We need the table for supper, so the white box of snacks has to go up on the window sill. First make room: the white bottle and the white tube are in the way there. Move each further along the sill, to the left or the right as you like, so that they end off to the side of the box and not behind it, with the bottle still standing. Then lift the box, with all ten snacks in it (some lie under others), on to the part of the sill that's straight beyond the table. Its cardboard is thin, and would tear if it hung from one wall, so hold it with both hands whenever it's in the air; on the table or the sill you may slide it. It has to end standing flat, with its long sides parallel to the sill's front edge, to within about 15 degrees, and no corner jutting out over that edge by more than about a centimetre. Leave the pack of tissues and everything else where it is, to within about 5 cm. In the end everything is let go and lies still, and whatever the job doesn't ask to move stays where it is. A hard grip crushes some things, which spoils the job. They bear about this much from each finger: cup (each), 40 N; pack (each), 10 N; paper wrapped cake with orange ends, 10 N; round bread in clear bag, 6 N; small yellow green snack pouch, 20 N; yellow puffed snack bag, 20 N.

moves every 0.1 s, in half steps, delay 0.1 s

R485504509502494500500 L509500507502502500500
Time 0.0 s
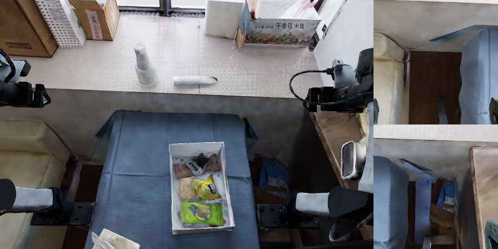C558 R605639358500587550600500499098 L383641360499589546600500501099

R473508519502488502500 L520500513504504499500
R442516540509476503500 L541500526510506496500
R416522555511466502500 L557498539515508495500
R389532565511456504500 L577496548521508492500
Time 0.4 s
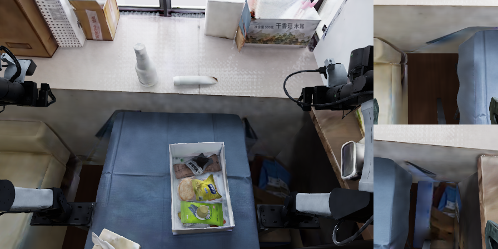C558 R598642364495585553599499511098 L389642364503587549600499496099

R378536571511452506500 L590494552523510492500
R372540574509448507495 L596492551525510490500
R372542572509446507495 L598492551525508490500
R370540572511444506500 L596492553525508490500
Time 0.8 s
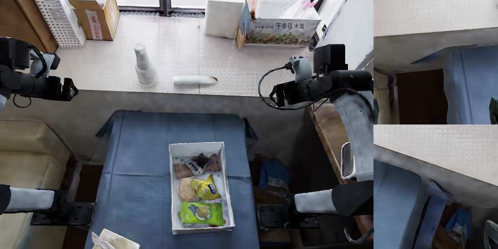C558 R578648377478580555593500536094 L405643374512580559599496485099

R368540571511442506500 L596494555525508490500
R366540569511442504500 L595500559523508490500
R366538569513440504500 L597508559521510492500
R364526573517440505495 L597508559519510493495
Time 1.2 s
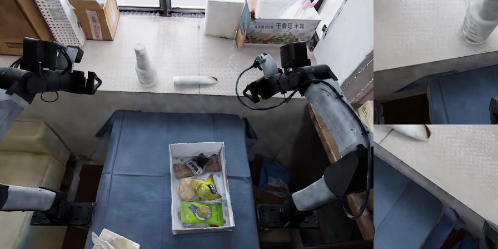C558 R557659390462578549579500561094 L423641384522568570597494475099

R363508580522438509495 L597506559519510493495
R361502580524438510500 L595504559521510492500
R357504579524436510500 L595504559521512492500
R366504571522440509500 L584506551517510495500
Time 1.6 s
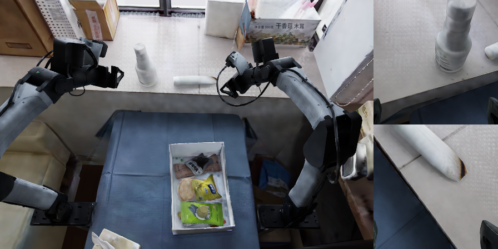C558 R534666405445574539555497584090 L443642396533556576594493465094

R373502566522442511500 L574506544515510495500
R402494547520454509500 L556500533513506496500
R425488535518462509500 L540492524512504498500
R452480516513474508500 L523488514508502499500
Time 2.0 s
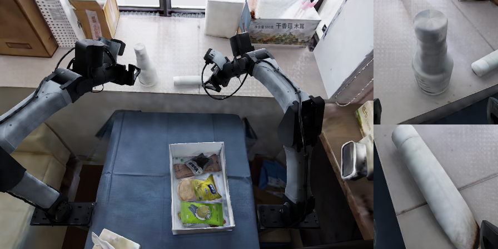C558 R521670413437571531538494592090 L451644401537552577592493461094

R469474509513484508500 L514484510508500499500
R480476501509490507500 L508480509508500499500
R482476501507492505500 L507478507508500499500
R482476501507492505500 L507480505506500499500
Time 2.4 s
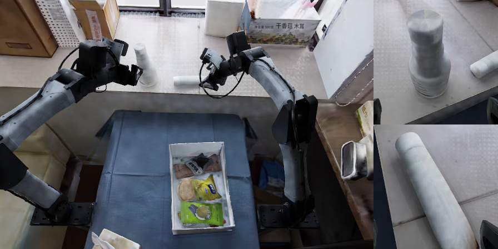C558 R519670414435570529534492594090 L452645401537551578592493461094

R482476503507494505500 L507480505506500499500
R486486500505494505500 L507480505506500499500
R492496499 L505480505506500497500
R496500501 L503484504
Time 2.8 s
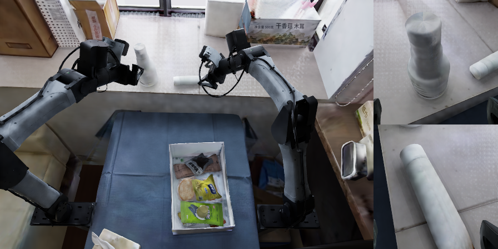C558 R517667414432567529531490594090 L452644402537550579592494461094

L500490502
L500494502
hold
hold
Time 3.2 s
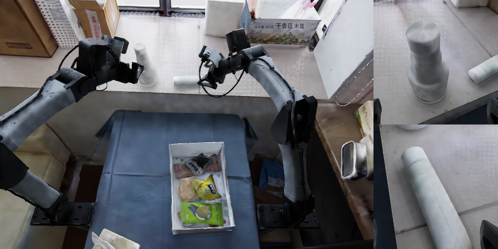C558 R517667414432567529531490595090 L453642402537549579592493461094

hold
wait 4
R497510505 L504508512
R491518508 L508514523
R478532514 L515526542
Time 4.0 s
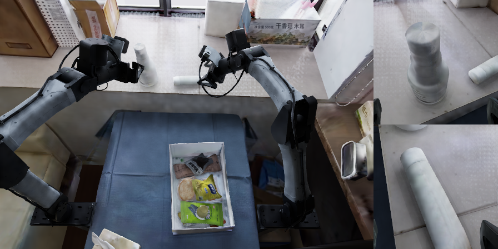C558 R517667415432567530531490594090 L453643404537549579592493461094

R468542517 L520534558
R463546522 L523538565
R462542527 L520540570
R473534523 L516532560
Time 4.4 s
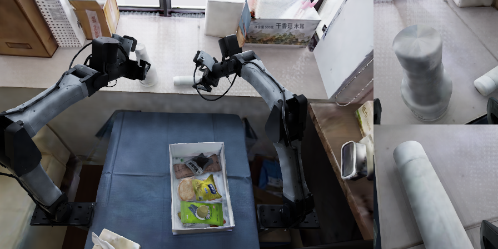C558 R511677417431567527529491595090 L458650414536550579592494462094

R483528519502506500500 L515524552
R494520513502508498500 L512514538
R499522508499508496500 L509508529
R503528504495506495488 L503504518502500500492
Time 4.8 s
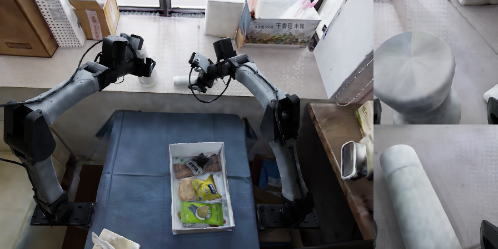C558 R507679420430565530529488595086 L461655421536550579592494462092

R504530499493506495488 L500500512502500500492
R506526499493506495475 L497498509502500500481
R506522499495506495480 L497498507502500500484
R506520499495506495491 L499500504500500500493
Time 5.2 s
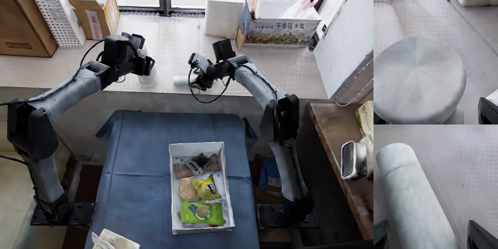C558 R507680420430565529530489595059 L461654422536549579592494462071

R506520499495506495500
R506516499495504497500
R504510499
R504510499498502498460 L498502500500500500460
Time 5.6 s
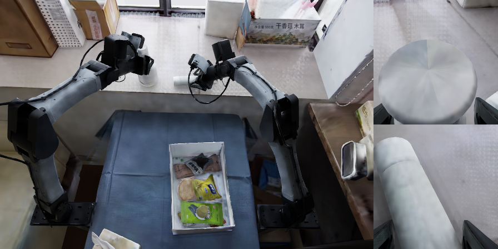C558 R508681420431566530531489595059 L461654423536549579592494462071

R504510497498502498460 L498502500500500500460
R506514497495502497460 L502506498498500500460
R508514497495502497460 L504506497498502500460
R508514497495502497460 L502506498498502500460
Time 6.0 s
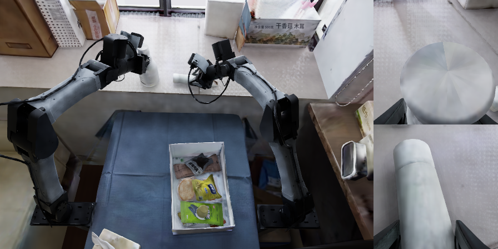C558 R507680420430565530530488595046 L460654423536549580592494462050

R506512499495502497460 L502504498498500500460
R506498499 L502492498
R506482499 L500478498
R504470501 L502466498
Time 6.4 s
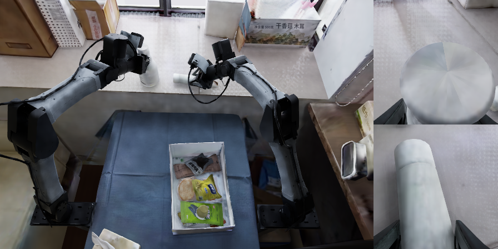C558 R508680418432568528531492595045 L460654423535551579593495462049

R499456508 L502454500
R492458515509500505490 L502454502505500495490
R490460516511498506490 L502456502507500495490
R490460516513498506490 L500456502509500494490
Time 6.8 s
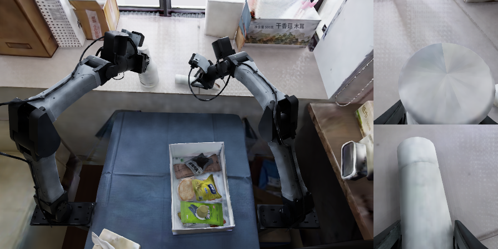C558 R509680417434570526532495595044 L460654423535553577592495462049

R491460518513498506490 L500456502509500494490
R491460518513498508490 L500456502509500494490
R491460518515498508490 L500456502509500494490
R490462514513498506490 L500460502509500494490
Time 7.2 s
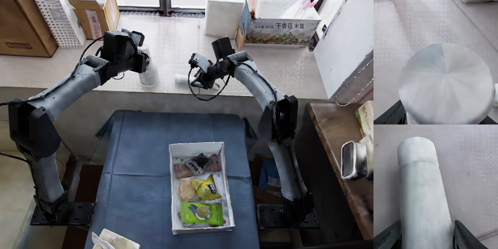C558 R509680419435571528533493594044 L461652423536552578592494462049

R491464510511496506490 L500468500508498497490
R493466505509496507490 L500474498506498497490
R494472499507496505490 L498476500506498497490
R493478497505496505490 L498478500
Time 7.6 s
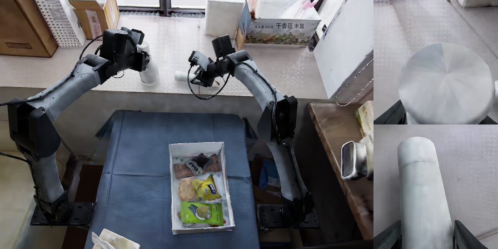C558 R509678420434569530533491594044 L461651423536551578592494462049

R495480497503496506490 L498482498
R495482495503496504490 L498484498
R497484494 L497486496
R499486496 L497486496
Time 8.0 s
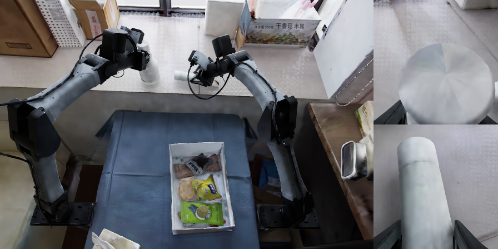C558 R508678420433568529532491594044 L461650423536550578592494461049

R499486496 L497486496
R500486498 L498490498
R502488498
R502488500
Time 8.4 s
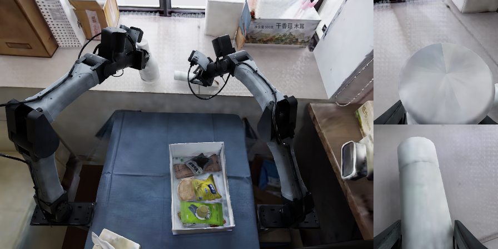C558 R508678420433568529532491594044 L461648423536549579592494461049

R502488498
R500488498
R502490500
R500494500
hold
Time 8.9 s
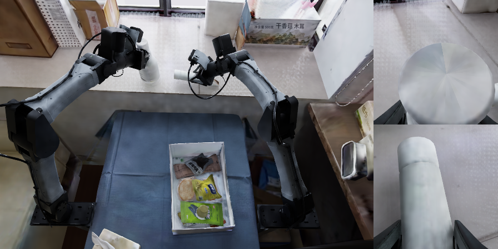C558 R508676420432568530531490594044 L461648423536549579592494462049

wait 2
R514500500 L490502502
R530500499 L482502501500498500490
R562504496498502500490 L464504502500496500490
R591510497498504500490 L444506503498494500490
R621518498496506499490 L417514502496490503490
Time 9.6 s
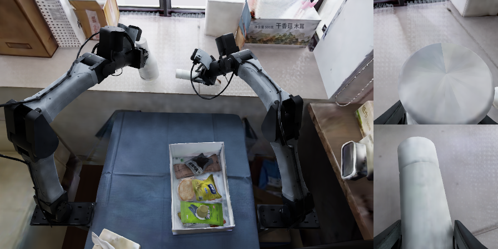C558 R517673419432566531533489594044 L455645424534547582593494465049

R632524498496506499490 L407528501494490503490
R631526494496504499490 L405536500492490503490
R626526491496502499490 L405540500490492504490
R624526488496500499490 L409538499490494504490
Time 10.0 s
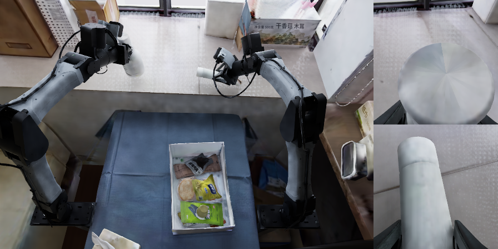C558 R537673420434567535538489592044 L440645426527546584596493473049

R623528486496500501490 L411534499492494503490
R615530485 L424540496494498503490
R609532484496500501490 L437546496492500503490
R574544484 L462558492490504504490
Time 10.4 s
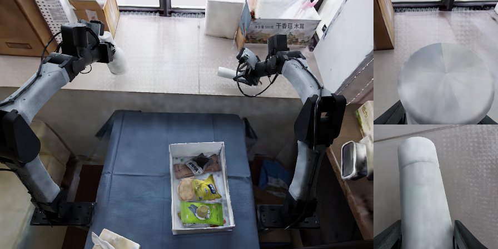C558 R558673420436566538541488591044 L425645427521546587598493480049

R546554484494496501490 L480564491490506504490
R520556485494494501490 L494562489490508504490
R506554487494494503490 L498556488490508504490
R500548488492496503490 L498546488492506503490
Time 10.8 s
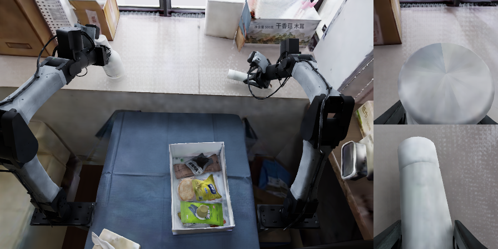C558 R564677419436566538540487591044 L422649427521547586598493480049

R500542488490498504490 L498540490492506503490
R500536490490498502490 L498538490492506503490
R502536489490498502490 L498536490492504501490
R502536489490500502537 L498536490492504501537
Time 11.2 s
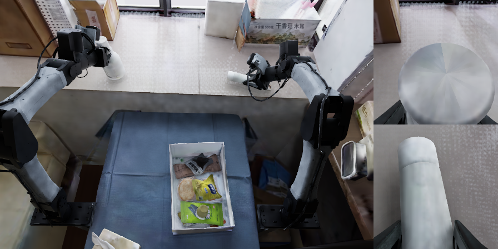C558 R564678419435566538539486591043 L422650427521546586598493480049

R502536489490500502537 L498536488492504501537
R503534491490500502529 L498538488492504501529
R503528495492502501500 L499554492487504504500
R504524499 L500556498487504504500
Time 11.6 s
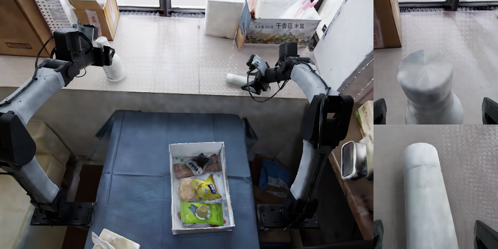C558 R564679418434566536539489592079 L422649426522545587598493479085

R504522499 L502544500490502504500
R502516502 L500540502490502502500
R502516502 L500530502492500501500
R502514502 L501520504
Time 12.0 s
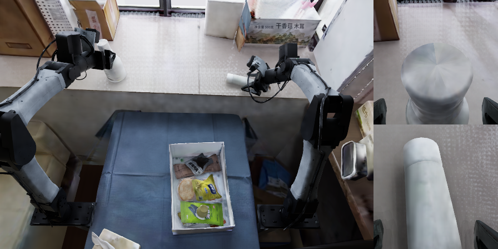C558 R564680417434566536539489592079 L422653426522548585597493478085

R502514502 L500512502
R500512500 L500506502
R500508500
hold
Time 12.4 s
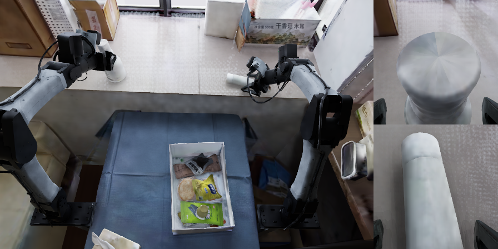C558 R564682417434566535539490592079 L422654426522549584597493478085

hold
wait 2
R504488497 L495490485
R507476495 L493482469
R514448489 L484464440
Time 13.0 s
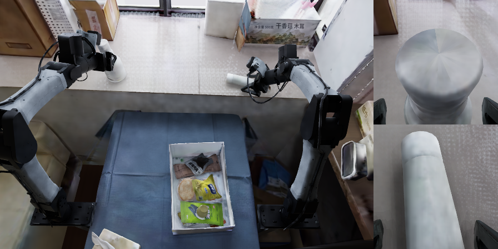C558 R565682417434567534539493592079 L422657425522552583597493478085

R520420488 L478430418506500499500
R518398477512508500500 L500412401512508500500
R512392460518518499500 L523420393512518500500
R497408432514532500493 L572466395507534503490
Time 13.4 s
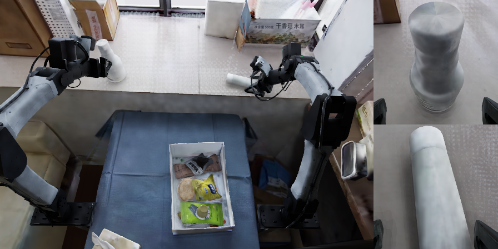C558 R568675411436567537545494589078 L421649409524552582597494475083

R488432415508544501493 L615500402503548506490
R485462407501552504492 L640520406501556506487
R480482406495556505495 L640524406501556508492
R487488409493558505493 L636514406503556506489
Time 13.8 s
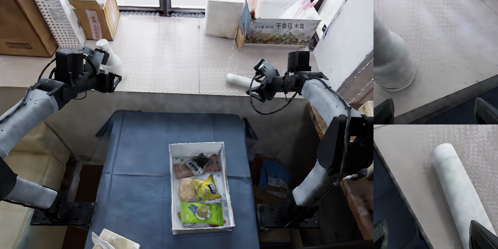C558 R564671396445565553564492577068 L443657394543557570586497450066

R494484414493562505495 L634506407505556505492
R496482415497562505493 L633508407505556503489
R499482419499564504495 L633514407505556503493
R501484421501566504493 L633522409503556504492
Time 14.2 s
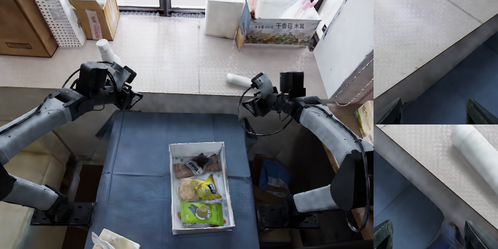C558 R560671380458567562581496559059 L465661379560559554568499426053

R506484424503568504495 L633532411501554506495
R510484425503570504493 L634542413499554506493
R514486425505572503495 L634536415501556504500
R518486426505574503493 L634526417502556502500
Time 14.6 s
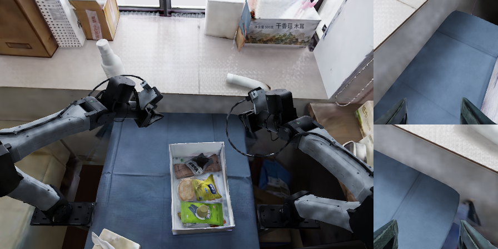C558 R556672367473568567592498540052 L483672365567565535547499412045

R520484428509574503495 L639514420504556497500
R524478439513572504494 L635506425505554495500
R524472449515568508500 L626508428503552495500
R523464470520558509500 L600500445503542493500
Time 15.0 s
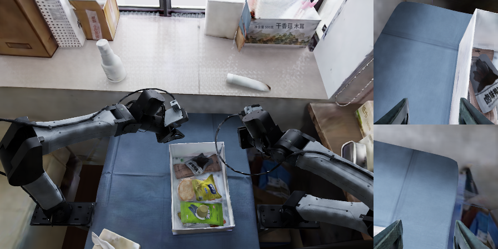C558 R556676351497573568599494512044 L505681352571569512518498402045

R514456486522548512500 L576492457503532493500
R509448505522534512500 L546478474503520493500
R506448511522522512500 L530470485505512491500
R504450513520514509500 L521466492505508491500
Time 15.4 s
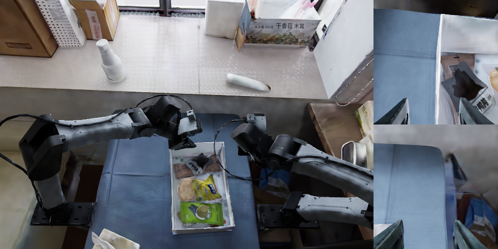C558 R557676349505571571600496496044 L510684348572570506510498401045

R502454512515508506500 L519468495503506491500
R502456510515504504500 L519468495503506491500
R500458510513504504500 L517468493503506491500
R501466508511502502500 L513476494503506493500
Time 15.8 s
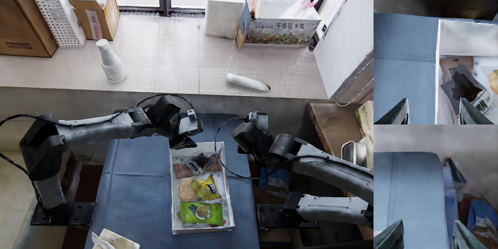C558 R557673350506568573600498494044 L511681348573568505509499400045

R503476504509502503500 L507486495501504496500
R502486502 L506488499
R500494500 L502492500
L502494500
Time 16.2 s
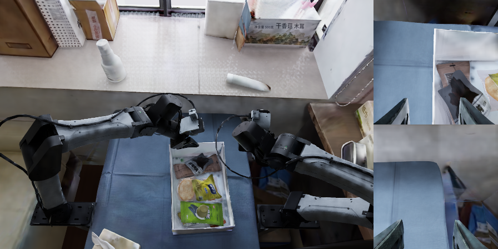C558 R557670350506566575600499493044 L512680347574567504507499400045

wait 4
L496508501
L492520501
L484542501
L471568497
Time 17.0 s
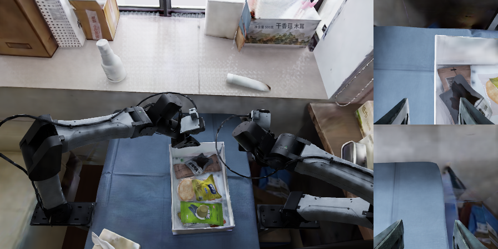C558 R557670350506566575600499493044 L513680348576564505507501400045

L467578495495498507500
L471572495497498507500
L476560500497498505500
L478556500495498507500
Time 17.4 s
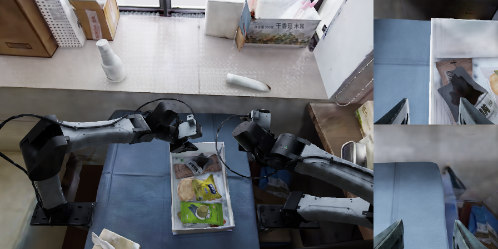C558 R557670350506566575600499493044 L511687346576564505506501400045

L480548501495498507490
L480546503495498507490
L480544503495498507479
L480542503495498507483
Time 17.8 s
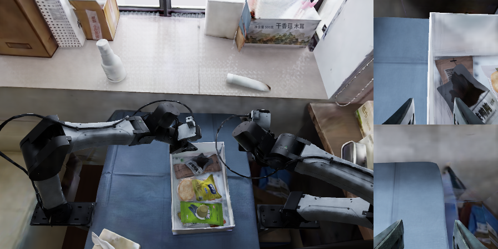C558 R557670350506566575600499493044 L512688346577564505506501400023

L480540501493498509492
L478540502493498509500
L482534501495498507500
L488522500
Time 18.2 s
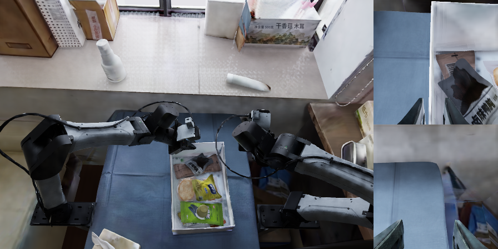C558 R557670350506566575600499493044 L509692347575566504506499400019

L496508499498500502481
L496508501498500502481
L496512503501498504494
L496512503
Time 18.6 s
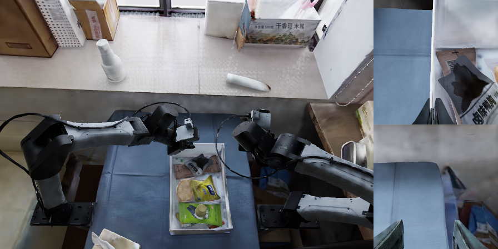C558 R557670350506566575600499493044 L510692346576565503504500400004

L495512505
L495512505
L496512503
L496512503
L496512503
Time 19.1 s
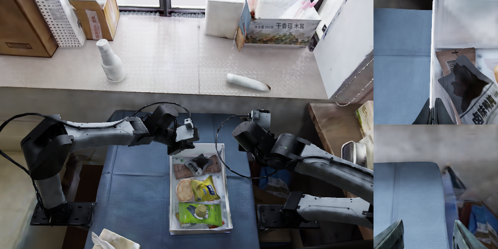C558 R557670350506566575600499493044 L510692346576565503504500400004

L496512503
L496512503
L496510503
L496510503
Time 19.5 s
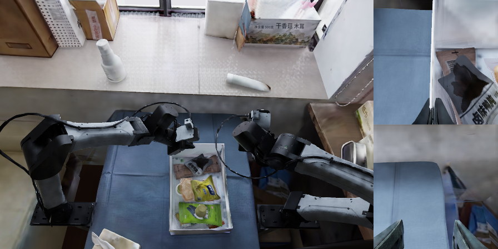C558 R557670350506566575600499493044 L510692346576565503504500400004

L496510503
L496510503
L496510503
L496510503
L496510503
L496510503
L492510512
L489510522498494502497
L481510542498492502497
L470510562498492502497
L454510587498486502497
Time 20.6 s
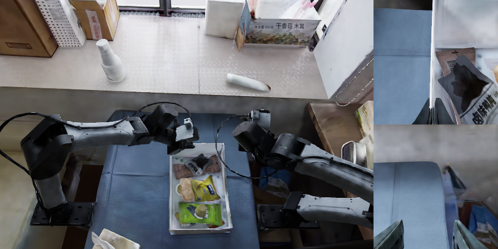C558 R557670350506566575600499493044 L509691348577564500504496400004

L437510610503480506497
L416512619510472509497
L408512617512468510497
L500500500500500500497
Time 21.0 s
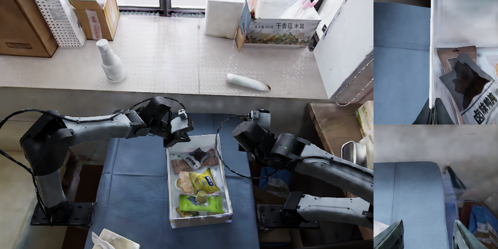C558 R557670350506566575600499493044 L505691353577564502509492401004

L500500500500500500497
L519502479
L517500481
L515500481500506498497
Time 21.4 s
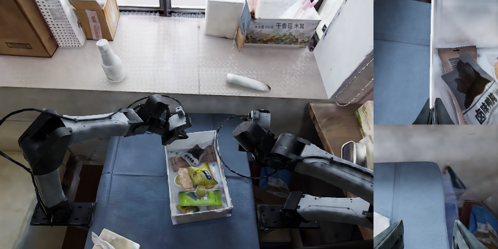C558 R557670350506566575600499493044 L503691356576565506513494401004

L515498483500506498497
L513498484497508496497
L513498484497508496497
L513498484497508496497
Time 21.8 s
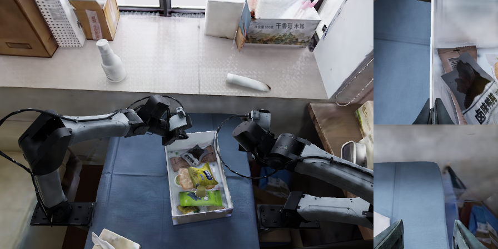C558 R557670350506566575600499493044 L503691356576565507514494401004

L513498484497508496497
L512494488508508499497
L509490494517508503497
L501490508517506503497
L494488525514506502497
L485488541512504500497
L472488561510500500497
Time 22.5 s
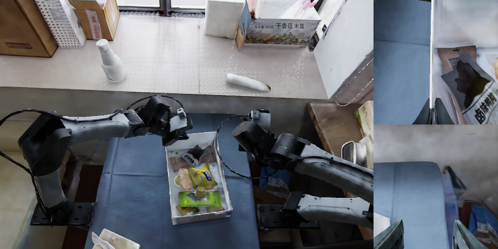C558 R557670350506566575600499493044 L504692356575566507511497401004

L455486583510494500497
L438486602512486500497
L424488602514482502497
L500500500500500500497
